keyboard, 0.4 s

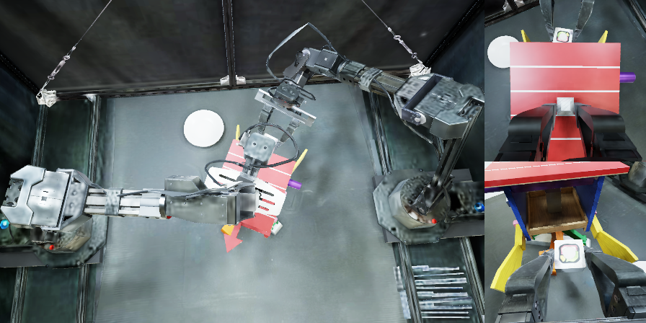R 55 797 318, -45 43 -78, -87 -2 49, 36. L 9 724 190, 17 89 42, 93 -1 -36, 20. Camera 981, -1 95 32, 100 1 0

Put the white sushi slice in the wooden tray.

R> a11 f3 s41 i2 q4 l4 x36 L> x19
